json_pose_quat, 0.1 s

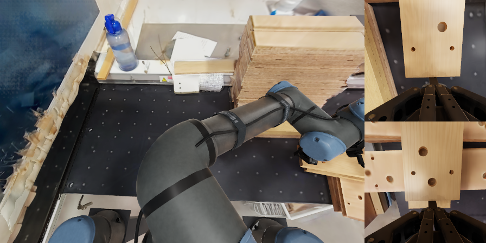R 244 -824 109, 1 4 -100, 99 -16 1, 0. L 305 -435 103, -1 -4 -100, -99 16 0, 0. Camera 78 4 742, 48 4 -87, 5 -100 -1
{"right": {"position": [0.244, -0.824, 0.109], "rotation": [0.010, -0.760, -0.649, -0.017], "gripper": 0.000}, "left": {"position": [0.305, -0.435, 0.103], "rotation": [0.017, 0.650, -0.760, 0.013], "gripper": 0.000}}

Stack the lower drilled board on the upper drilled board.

{"right": {"position": [0.243, -0.829, 0.108], "rotation": [0.014, -0.760, -0.650, -0.019]}, "left": {"position": [0.301, -0.446, 0.105], "rotation": [0.019, 0.649, -0.760, 0.016]}}
